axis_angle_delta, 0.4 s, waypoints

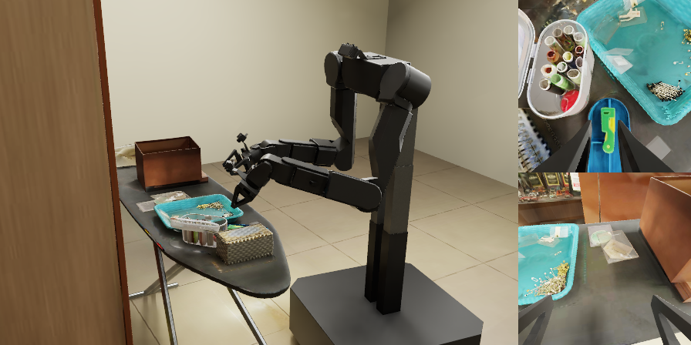R 449 -239 107, 93 -2 -36, -3 -100 -2, 99. L 531 95 109, 53 -28 -80, -53 -85 -5, 26. Camera 1033 1686 823, -32 -88 -34, -94 34 0

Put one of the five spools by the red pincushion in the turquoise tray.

left position: 7.2 1.6 -0.1; rotation: -0.25 0.74 -0.62 15.7; gripper: 2.3
